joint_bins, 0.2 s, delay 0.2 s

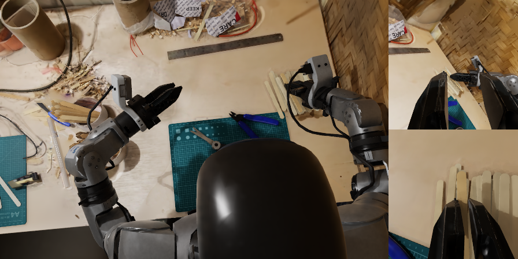R joints -29 -37 5 13 42 50 20, 353 -182 36, 61 42 -68, 30 -91 -29, 9. L joints -16 30 26 -18 -72 68 -24, 296 103 183, 61 -79 -4, -53 -45 72, 31. Camera 38 64 759, 28 0 -96, -5 -100 -2

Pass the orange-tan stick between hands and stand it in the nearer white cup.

136 131 127 110 129 125 120 19 128 128 128 128 128 128 128 95
